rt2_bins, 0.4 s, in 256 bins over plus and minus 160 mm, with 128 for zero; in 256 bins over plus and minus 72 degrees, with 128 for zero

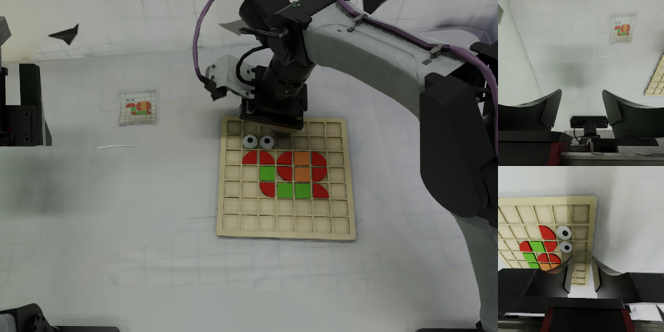R 364 -27 21, -4 29 -96, 100 -3 -5, 38. L 275 350 148, 42 -1 -91, -1 -100 0, 87. Camera 6 11 682, 39 2 -92, 1 -100 -2

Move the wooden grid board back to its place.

0 128 128 121 128 128 128 182 128 128 128 128 128 128 0
